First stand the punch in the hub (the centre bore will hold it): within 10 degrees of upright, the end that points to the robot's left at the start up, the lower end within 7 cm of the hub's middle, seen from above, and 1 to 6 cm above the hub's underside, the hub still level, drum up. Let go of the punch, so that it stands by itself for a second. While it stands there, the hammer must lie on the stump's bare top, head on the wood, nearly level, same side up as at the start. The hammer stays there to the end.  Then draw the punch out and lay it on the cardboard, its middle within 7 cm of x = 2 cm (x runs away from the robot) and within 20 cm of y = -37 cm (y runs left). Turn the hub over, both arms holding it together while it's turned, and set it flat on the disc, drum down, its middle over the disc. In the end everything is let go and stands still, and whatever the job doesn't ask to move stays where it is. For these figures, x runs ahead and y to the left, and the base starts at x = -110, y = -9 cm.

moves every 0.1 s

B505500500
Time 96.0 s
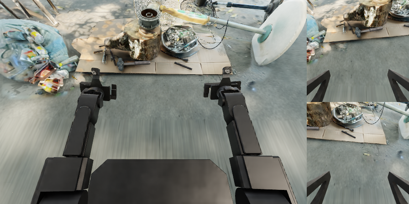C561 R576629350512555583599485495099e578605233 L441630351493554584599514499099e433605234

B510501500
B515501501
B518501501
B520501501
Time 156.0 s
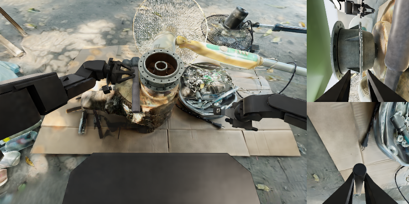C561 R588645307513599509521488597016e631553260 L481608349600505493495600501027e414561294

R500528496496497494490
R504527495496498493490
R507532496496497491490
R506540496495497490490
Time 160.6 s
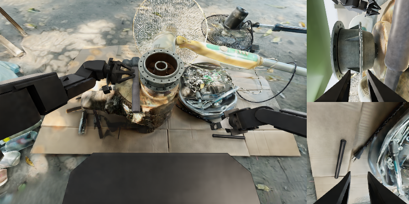C561 R584652309502596527478474594028e630554263 L481608349600505493495600501027e414561294

R496462513510489512500
R496462514510490511500
R495462514511489512500e515479483
R495462513511489512500e515480483
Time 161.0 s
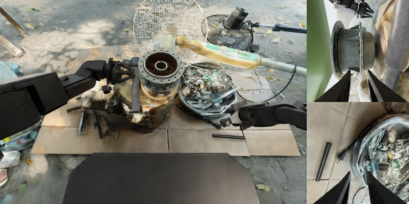C561 R581638315479589540469456584028e636545258 L481608349600505493495600501027e414561294

R497462512510490511500
R495469509509489511500
R492471513510489511500
R487477518510489511500
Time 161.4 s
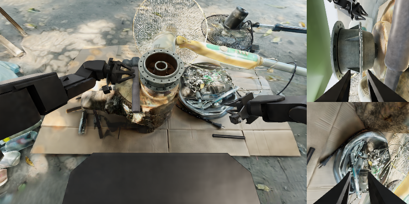C561 R577627319457578545464440571028e638541255 L481608349600505493495600501027e414561294

R484482521509490511500
R484487524509491510500
R480488527510490511500
R478488527510490512500
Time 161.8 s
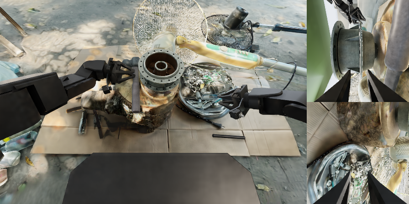C561 R568622326437563545465425556028e636543257 L481608349600505493495600501027e414561294

R481489528510491511500
R483489528510491510500
R482488528510490511500
R481488529510490511500
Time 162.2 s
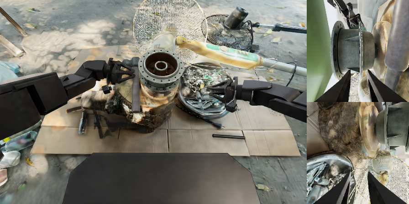C561 R558618334420545539470413539028e631550264 L481608349600505493495600501027e414561294

R482490529510491511500
R482489529510491511500
R483491529509492510500
R484492526510492511500e474523518
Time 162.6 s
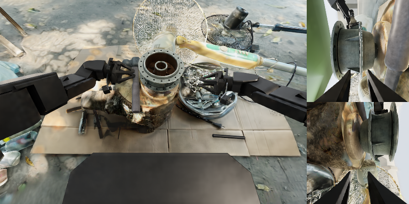C561 R548613343408525529481404522028e622557272 L481608349600505493495600501027e414561294

R485493523510492511500e472523517
R494498517505497506500
R495503511504497505500
R493499507506493508500
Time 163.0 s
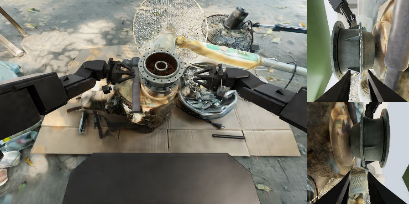C561 R543612347403512520490401510028e614564277 L481608349600505493495600501027e414561294

R492501510504496507500
R491500510504497506500
R497498508504497506500
R498499510503499505500
